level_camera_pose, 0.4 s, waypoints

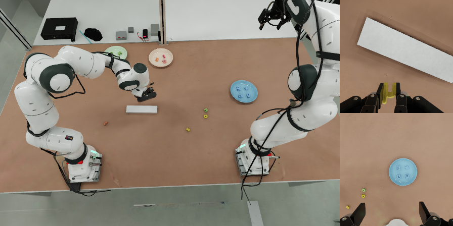R 512 674 825, -1 100 -4, 100 2 4, 89. L -179 1127 691, -6 99 9, -92 -2 -39, 24. Camera 1197, 0 89 45, 100 0 0
R628669456499600496600502504089 L455782423494599509408498461024

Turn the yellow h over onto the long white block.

L460782417506597476403500477000
